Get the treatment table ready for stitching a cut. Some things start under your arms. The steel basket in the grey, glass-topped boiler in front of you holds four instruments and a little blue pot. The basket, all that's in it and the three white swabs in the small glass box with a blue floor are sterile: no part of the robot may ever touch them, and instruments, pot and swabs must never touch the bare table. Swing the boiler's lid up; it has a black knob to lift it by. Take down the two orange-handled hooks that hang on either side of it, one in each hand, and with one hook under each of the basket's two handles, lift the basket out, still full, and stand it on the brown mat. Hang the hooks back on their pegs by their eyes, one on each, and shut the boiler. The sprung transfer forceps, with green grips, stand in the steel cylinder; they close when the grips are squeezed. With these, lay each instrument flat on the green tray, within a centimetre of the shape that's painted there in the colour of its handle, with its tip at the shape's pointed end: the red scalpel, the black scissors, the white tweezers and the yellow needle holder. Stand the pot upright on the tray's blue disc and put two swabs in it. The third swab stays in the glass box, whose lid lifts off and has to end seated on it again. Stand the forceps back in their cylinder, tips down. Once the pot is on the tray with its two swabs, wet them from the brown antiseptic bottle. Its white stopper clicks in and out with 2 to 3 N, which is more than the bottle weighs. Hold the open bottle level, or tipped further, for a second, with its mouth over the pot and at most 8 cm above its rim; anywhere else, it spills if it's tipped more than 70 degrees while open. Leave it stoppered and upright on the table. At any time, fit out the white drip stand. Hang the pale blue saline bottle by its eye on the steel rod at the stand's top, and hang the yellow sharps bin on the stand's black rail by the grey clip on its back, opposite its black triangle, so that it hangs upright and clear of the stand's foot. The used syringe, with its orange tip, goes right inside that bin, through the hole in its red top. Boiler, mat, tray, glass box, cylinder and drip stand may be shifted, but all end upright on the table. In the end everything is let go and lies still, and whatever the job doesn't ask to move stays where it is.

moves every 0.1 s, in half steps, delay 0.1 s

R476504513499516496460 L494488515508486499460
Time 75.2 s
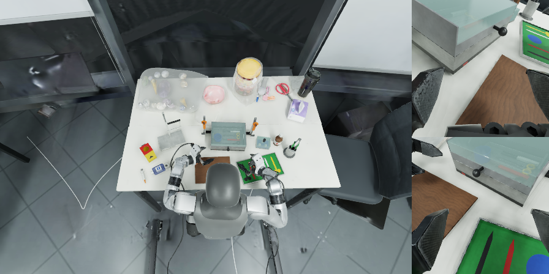C562 R546771360443543570579508560086e576759284 L501779371584531546553479418085e455763305

R452510525497532493460 L485474530514470498460
R433512531496538489465 L478462541520460499473
R433518529494540487484 L475458545522458499491
R433520527494542485494 L473462545522458499500
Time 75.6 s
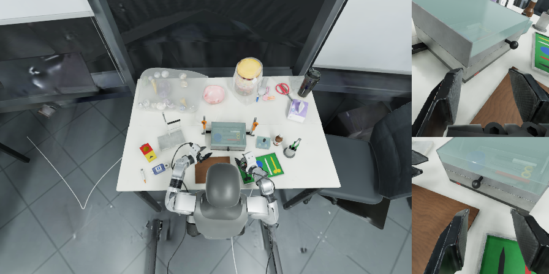C562 R538772365457544579589507544040e568764289 L500776376575525561565484426046e457765303

R433520527494542483500 L473462545522456499500
R457514516496526485500 L473460545522456501500
R479508505497508490500 L476462543522458501500
R496504499499500494500 L482474528514472502500
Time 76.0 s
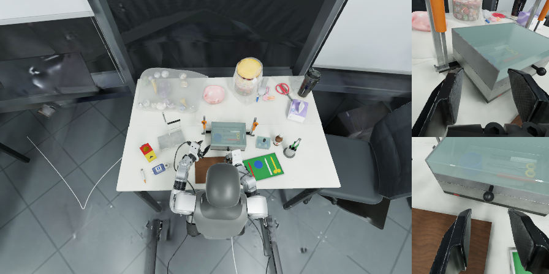C562 R529775369478549584597503524037e552769295 L496770383557516581582492444045e462767301

R492498499 L484474524514476502500
R490496501 L486474524514476500500
R490496499 L488474527514476500500
R494498499e512498504 L493482517510484501500
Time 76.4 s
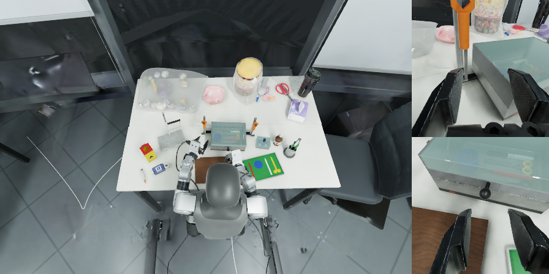C562 R529776369480550584597500523037e553769295 L493766388543510590590496457045e465768301

R496498499e512498504 L496488514508488501500
R492498501 L498488512508488501500
R494498501 L500486512508488501500
L500488512508488501500
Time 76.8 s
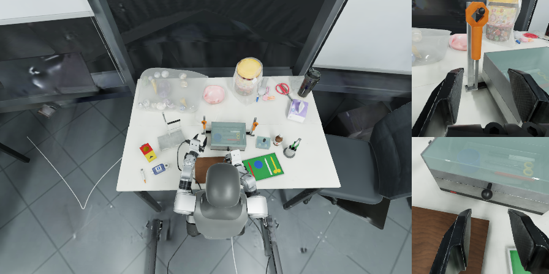C562 R529776369480550584597499523037e554769296 L491763391534505594594498466045e468768302

L500488512508490501500
L500488512506490501500
L503490508504492501500
L506494503
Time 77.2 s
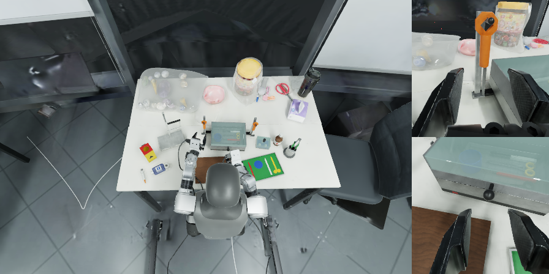C562 R528775369479550584597500524037e554769296 L490762393527502596596499473045e470768303

L508498501
L508496499
L510498499
L510496499
L508498499
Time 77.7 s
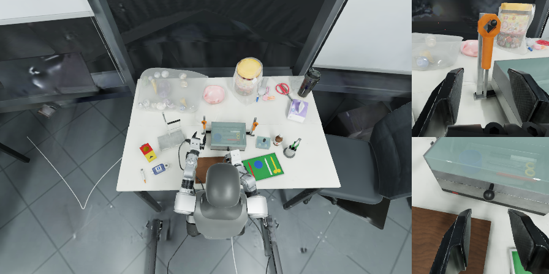C562 R528775369479550584597500524037e554769296 L489761394525501597597499475045e470768303

L504498501
hold
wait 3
R496508514
R494516527
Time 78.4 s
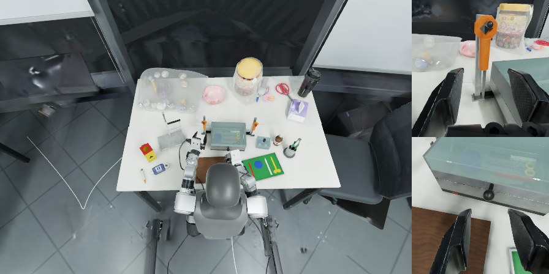C562 R528775369479550584597500524037e554768296 L490761394526501597597500474045e471768304

R494518527
R495516523
R495514519
R495512519
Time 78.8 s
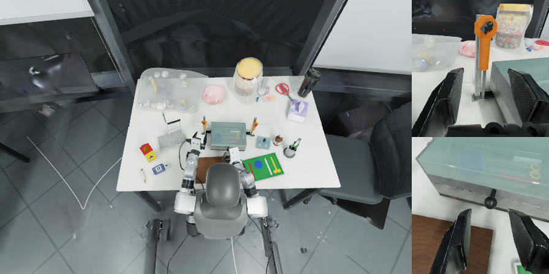C562 R527778374479550584597501524037e554768299 L490761394526501597597500474045e471768304

R497510518
R498508516
R499506510
R499506510
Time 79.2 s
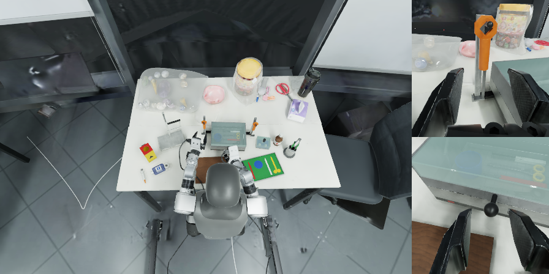C562 R526780376479550584597501524037e553768301 L490761394526501597597500474045e471768304

R496506514
R496504512
R499502506
hold
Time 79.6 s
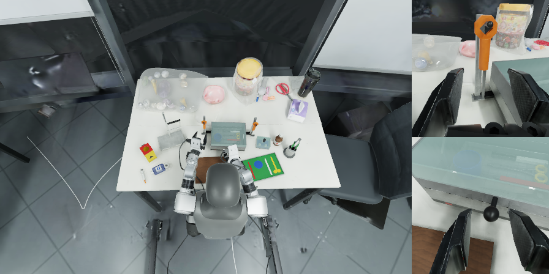C562 R526781378479550584597501523037e553767301 L490761394526501597597500474045e471768304

hold
hold
R500498502502500498474
R500498502502500498474
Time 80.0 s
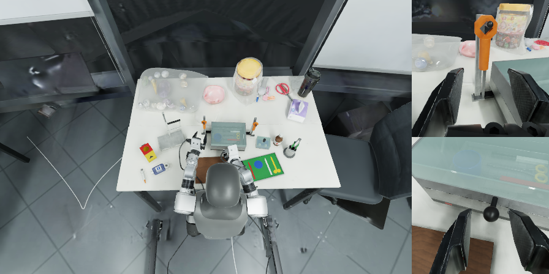C562 R526781378479550584597501524032e553767301 L490761394526501597597500474045e471768304

R500498502500500498486
hold
hold
hold
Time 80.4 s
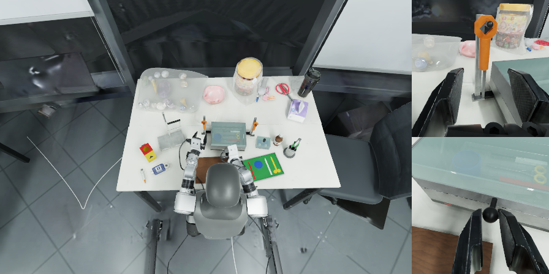C562 R526781378480550584597500524016e553767302 L490761394526501597597500474045e471768304

R500500500500500500506
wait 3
R499466504506500501500
R501432510512500502500
R501404520518500505500
R502398531519500507500
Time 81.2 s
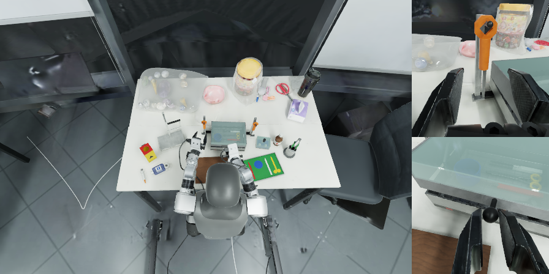C562 R526776379480548585597498524016e553767304 L490761394526501597597500474045e471768304

R502402541519500507500
R503406549519502507500
R502418555517502507500
R503424561517502509500
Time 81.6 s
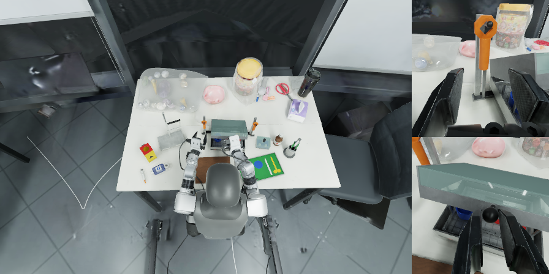C562 R526759386479538590597497524016e551763314 L490761394526501597597500474045e471768304

R504430571517500509500
R501434577519498509500
R501446577517498509500
R498460568515498506500
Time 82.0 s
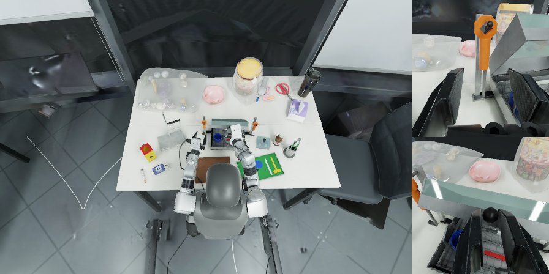C562 R527748399478529593597498523016e551756322 L490761394526501597597500474045e471768304

R498468556513498506500
R497480534508498503500
R496486530506498503500
R496488530506498503500
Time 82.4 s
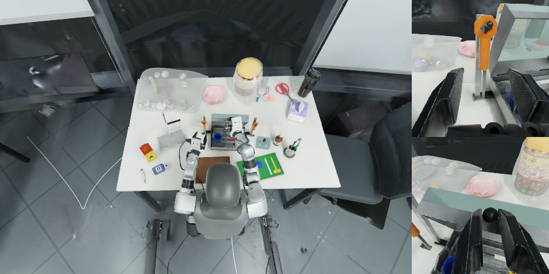C562 R527744407477523595597499523016e552752327 L490761394526501597597500474045e471768304

R496488530506498503500
R497490524506498503500
R497492520
R495494518504498501500
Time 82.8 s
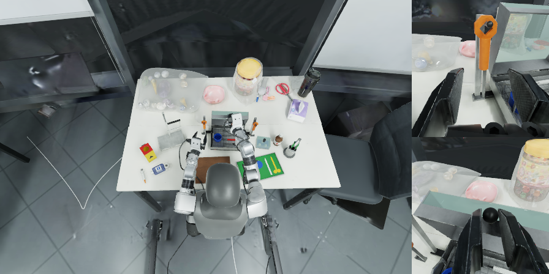C562 R528743412477520595597500523016e551750329 L490761394526501597597500474045e471768304

R495494518
R495494518504498501500
R496494516
R497496510
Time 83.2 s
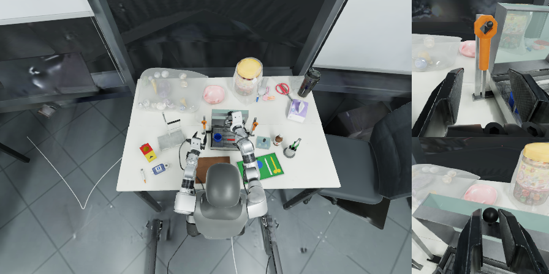C562 R528742415477518596597499523016e551748330 L490761394526501597597500474045e471768304

R495496503
R496496499
R496496499
R494496499
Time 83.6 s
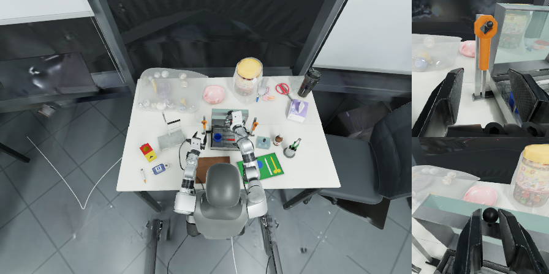C562 R528742416477517596597499523016e551747330 L490761394526501597597500474045e471768304

R494496499
R496496499
R496498499
R496498499
R496496499
R496498499
R496498499
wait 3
R498498500502500502521
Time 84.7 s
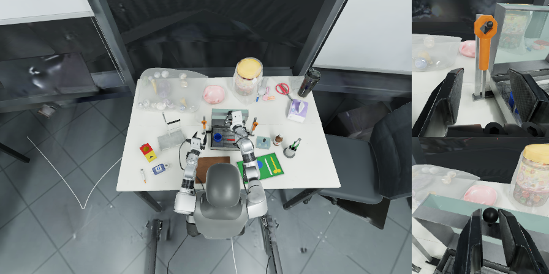C562 R528742416477518596597499523016e551747330 L490761394526501597597500474045e471768304

R498498500502500502521
R504498503502502500513
R514500504
R512502504
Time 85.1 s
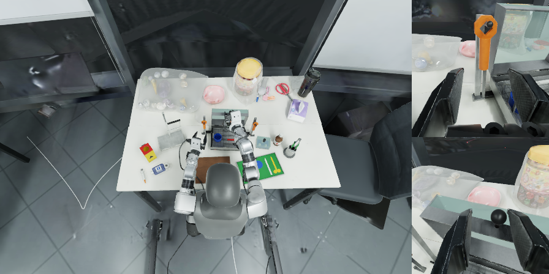C562 R526742416475517595597500526036e550747330 L490761394526501597597500474045e471768304

R508502501
R506502501
R514500472
R522498445
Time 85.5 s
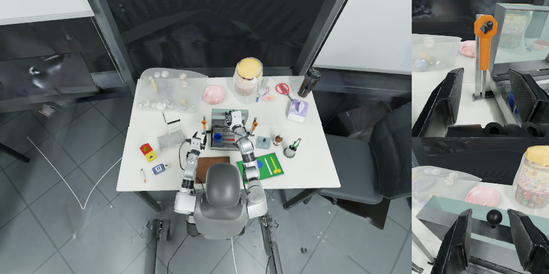C562 R527742415476517596597499524036e551748330 L490761394526501597597500474045e471768304

R525492425
R531500428504500503500
R540512433506500503500
R545520440508502503500
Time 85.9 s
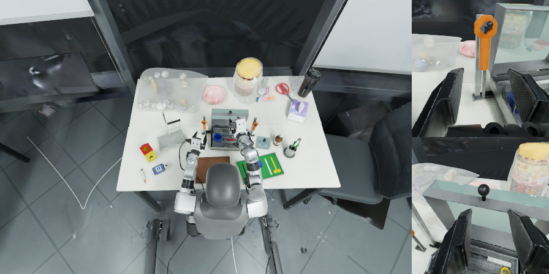C562 R533743404478516596597499523036e556755323 L490761394526501597597500474045e471768304

R548522446508500503500
R552524449510500503500
R555524454512500504500
R558524464512502504500
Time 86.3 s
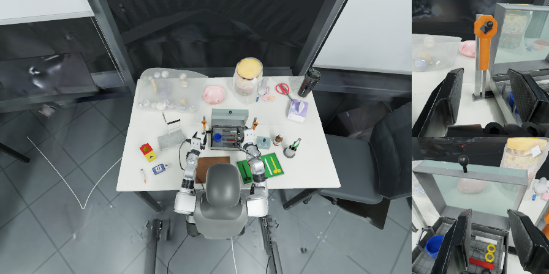C562 R543749395479513597598499521036e562761311 L490761394526501597597500474045e471768304

R562530475512502504500
R565530483512502504500
R550526489508504501500
R543522496506504501500
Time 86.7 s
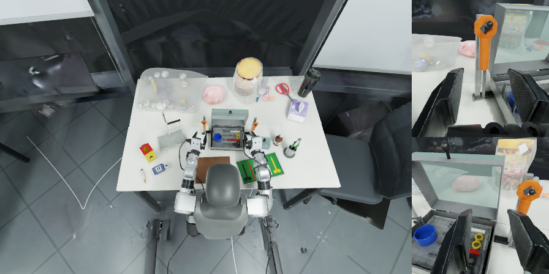C562 R552754390479506598598501521036e565764302 L490761394526501597597500474045e471768304

R538524500
R542528500
R538526500502504500500
R533522499
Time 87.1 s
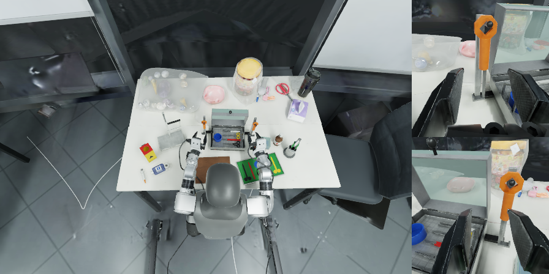C562 R558757391480503598598500520036e566764300 L490761394526501597597500474045e471768304

R527520498
R523520497
R523518497
R525518498500502500500
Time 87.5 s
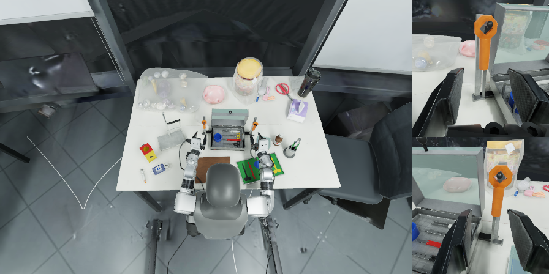C562 R561759391480502598598501520036e566764300 L490761394526501597597500474045e471768304

R523516497
R517512496
R511508496
R509506495
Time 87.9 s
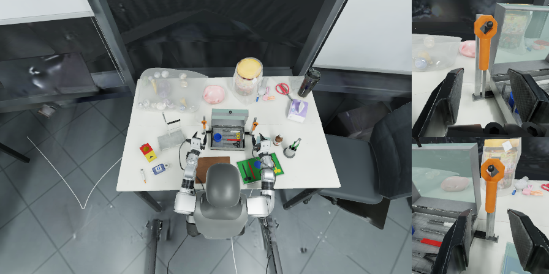C562 R563760391481501598598501519036e567764300 L490761394526501597597500474045e471768304

R509506495
R508508497
R508508497
R507508497
R503504496
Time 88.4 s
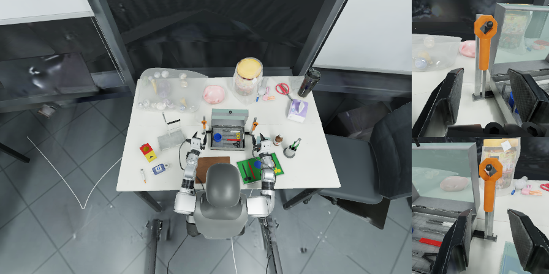C562 R564761391481501598598501519036e567764300 L490761394526501597597500474045e471768304

hold
hold
hold
hold
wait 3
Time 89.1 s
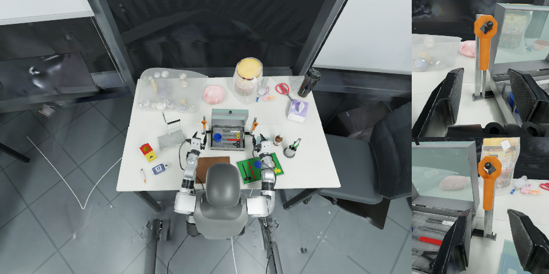C562 R564761391481501598598501519036e567764300 L490761394526501597597500474045e471768304

R497502524 L507500523
R492502543 L512500542
R491504547 L512504544
R490510539 L507510537
R491508533 L503508533
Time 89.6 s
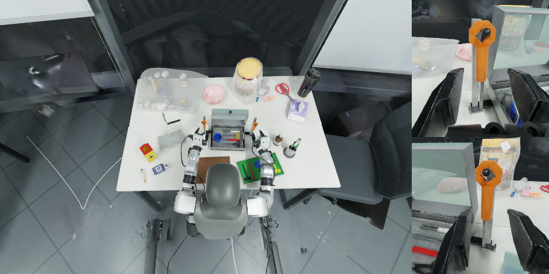C562 R564761397482501598598501518036e566763305 L493760400527501596596500473045e472767310

R487504531500500498500 L504504531
R488504525 L502506525
R489502521 L501504520
R491500519 L501504518
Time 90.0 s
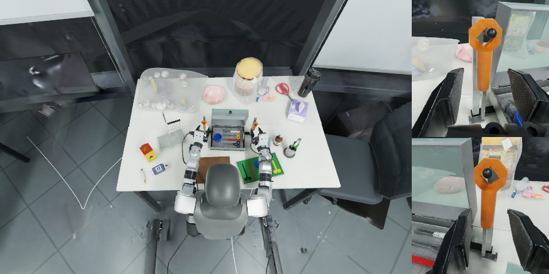C562 R563762401482502598598500518036e565761310 L494761405527501596596500473045e473765314

R489498517 L500500514
R489498517 L502500514
R489498519 L502498514
R490496515 L502498514
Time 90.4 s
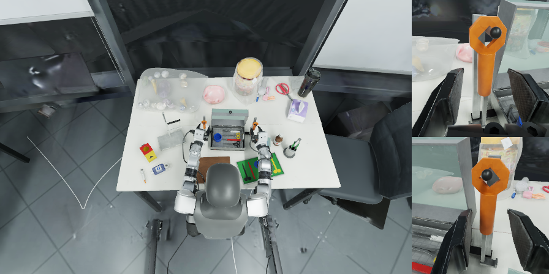C562 R562762404483502598598500517036e564760312 L494762407526502596596500474045e474764316

R491496509 L501498508
R489496504 L499498504
R489494504 L500496502
R489494504 L500494502
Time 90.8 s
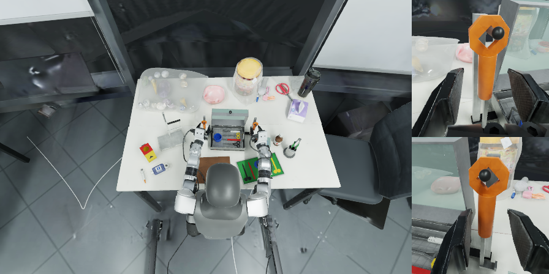C562 R563763405483503599599500517036e564760313 L495762408526502596596500474045e474763317

R489494504 L500496502
R492496503
R493498503
hold
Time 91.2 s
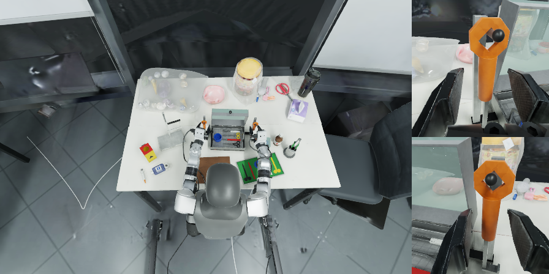C562 R561762405482502598598500518036e563759314 L495762408526502597597500474045e474763317

hold
hold
R500500500500500500464 L500500500500502500460
R500500500500500500464 L500500500500502500460
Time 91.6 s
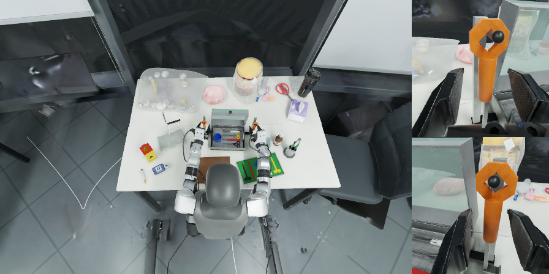C562 R561762406482502598598500518029e563759314 L495762408526501597597500474038e474763318

R500500500500500500479 L500500500500502500468
R500500500500500500486 L500500500500500500485
R500500500500500500486 L498500500500500500485
R500500500500500500486 L500500500500500500485
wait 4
R500492500 L500492500
R500486500 L498486500
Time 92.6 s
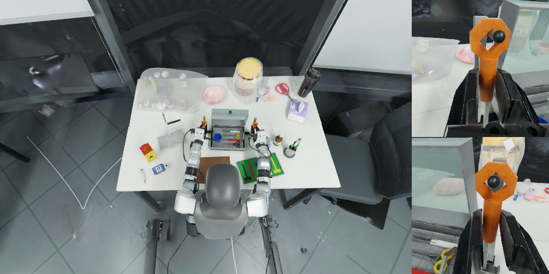C562 R561762406482502598598500518015e563759314 L495762408526501597597500474015e474763318

R501486494 L499486494
R502490486 L500490486
R505494482 L501494482
R505496481 L501498480
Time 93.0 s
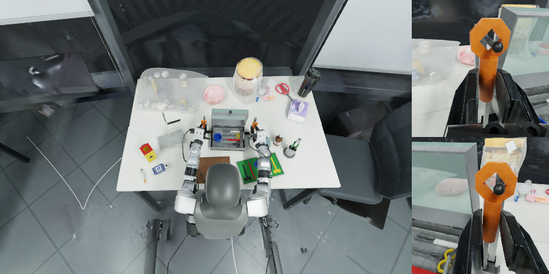C562 R560760404481502598598499519015e564760312 L494760407526501597597500474015e474764317

R506496475 L504498474
R504496470 L503498468
R503496466 L503498466
R503496466 L503498464
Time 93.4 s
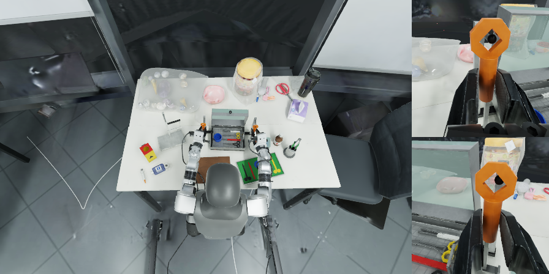C562 R560761400481502598598498519015e565762308 L493760403526502597597500474015e473765313

R494474459500500502490 L514480458500502500490
R485456451 L524460449502504500490
R457460463500494502490 L550464461502510500490
R434476480500488502490 L572482474500512500490
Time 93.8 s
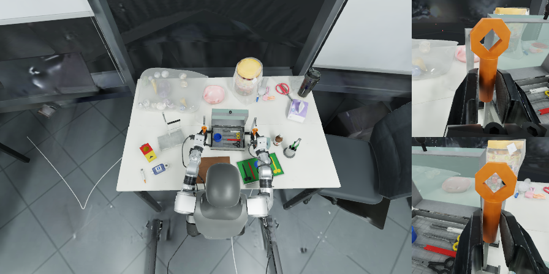C562 R558757393480503598598499520015e565764302 L496756396527501596596501473015e473767308

R449494492498490502490 L556500490498510500490
R444502498498490502490 L558504492500510502490
R441500501500492500490 L561506497500510502490
R447502500500492500490 L555504496500508502490
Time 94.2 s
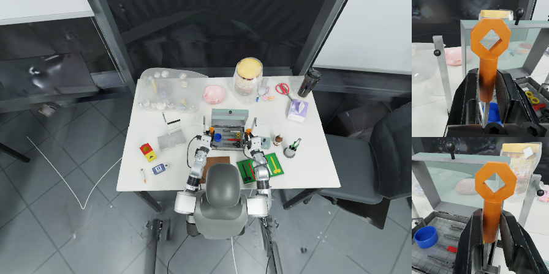C562 R548755392474503597597500526015e564764302 L506754394534500594594501466015e476767309

R465506515 L541508512498506500490
R478510527500496500490 L527510524
R485512534 L524514530498504500490
R493514519 L514514518
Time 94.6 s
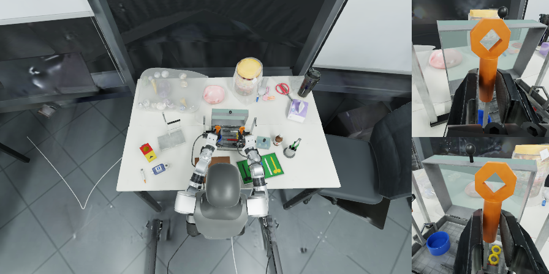C562 R541755395470502595595500530015e561764306 L513755396537501593593501463015e479766312

R498512516 L506512517
R502508516 L504508517
R501506518 L504506517
R502508516 L504508515
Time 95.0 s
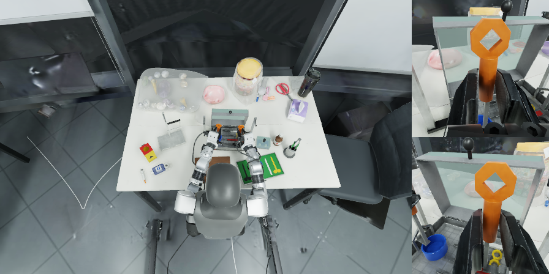C562 R540756398470502595595500530015e560763309 L514756400537501593593502463015e479764315

R502506516 L504506515
R502506516 L504504515
R502506514 L504504515
R501504508 L503504508
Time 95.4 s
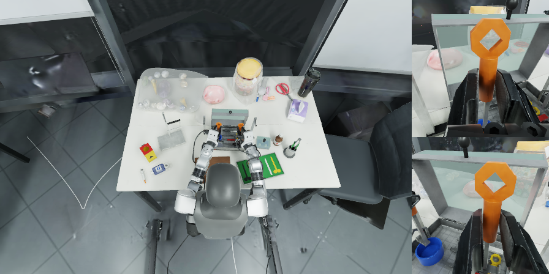C562 R540757401470503595595500530015e560762311 L514757403537501593593502463015e480763317

R501502504 L501504504
L502500500
hold
hold
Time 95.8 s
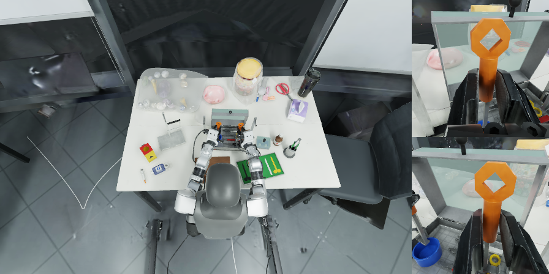C562 R541758402470503595595500530015e559762312 L514758404537502593593502463015e480763317

hold
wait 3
R512500500 L492500499
R522500499 L480500499
R532500501 L472500500
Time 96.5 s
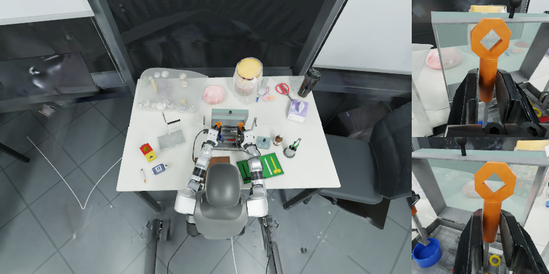C562 R541758402470503595595500530015e560762312 L514757403538501593593501462015e480763317

R536500499 L467504501498498500490
R524498500 L478502501
R512492498 L488498500
R504484499 L494486499
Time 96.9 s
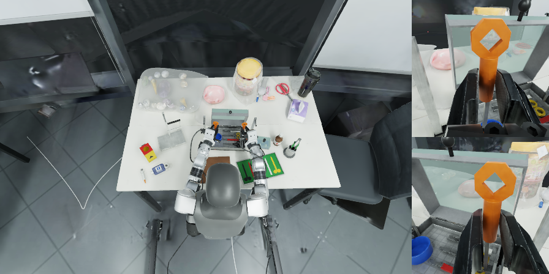C562 R545757402470502595595499530015e562761312 L510757404538501593593500462015e478763317

R504472499 L496478499
R502466500 L496468499
R502462500 L496466501
R502470498 L496470501
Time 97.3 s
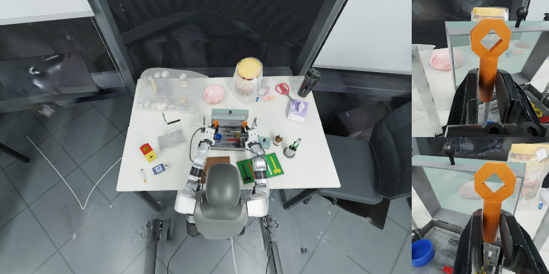C562 R545754402470504595595499530015e562761312 L510754403538503592592500462015e478763318

R502474498 L496480501
R502484500 L496490501
R504488501 L496490501
R504488501 L496490501
